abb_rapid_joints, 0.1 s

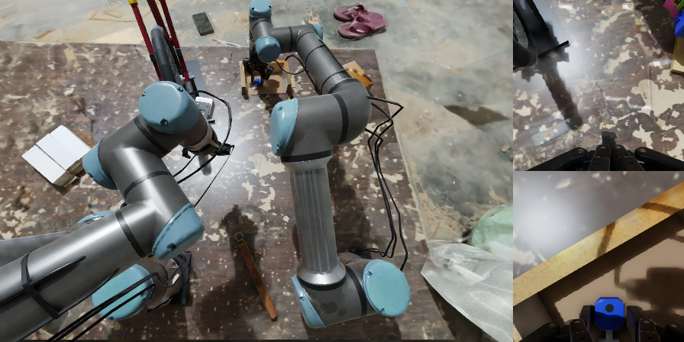R joints 101 -28 42 -104 -90 216, 819 -19 17, 0 0 -100, -43 -90 0, 43. L joints 37 -112 129 -116 -81 -221, 355 123 218, 22 -5 -97, -20 -98 0, 0. Camera 82 12 780, 36 -3 -93, -1 -100 2
T_ROB_R: MoveAbsJ [100.5,-28.0,41.6,-103.7,-89.9,216.2], vmax, fine, tool0;
T_ROB_R: g_MoveTo 43.2;
T_ROB_L: MoveAbsJ [36.9,-112.5,128.7,-116.3,-81.2,-220.7], vmax, fine, tool0;
T_ROB_L: g_MoveTo 0.0;

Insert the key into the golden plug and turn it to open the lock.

T_ROB_R: g_MoveTo 4.0;
T_ROB_L: g_MoveTo 0.2;
